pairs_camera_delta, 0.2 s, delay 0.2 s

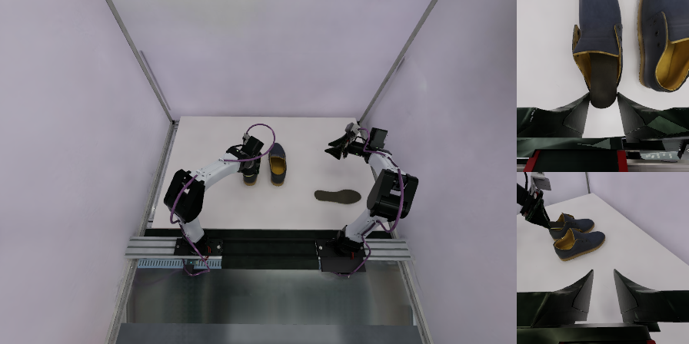R 331 -118 949, -85 -33 42, 51 -74 45, 40. L -45 -11 978, 6 -2 100, 99 11 -6, 54. Camera 946, 0 -50 -87

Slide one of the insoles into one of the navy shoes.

R: position x=+0 y=+0 z=+0 | L: position x=+2 y=-6 z=+4 rotation rx=+1.7 ry=+0.6 rz=-0.3 grip=-40
